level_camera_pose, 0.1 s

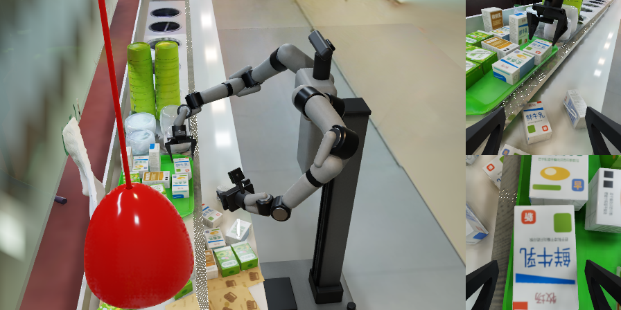R -202 1142 1641, 11 82 -56, -99 2 -17, 78. L -17 1072 1361, -52 22 82, 83 -11 55, 73. Camera 1324, 0 56 83, 100 0 0
R449785660511582444401502483078 L496768590448522582583489555073

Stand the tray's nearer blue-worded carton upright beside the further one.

R448785658510582443402499482078 L496768590448522583583489555073
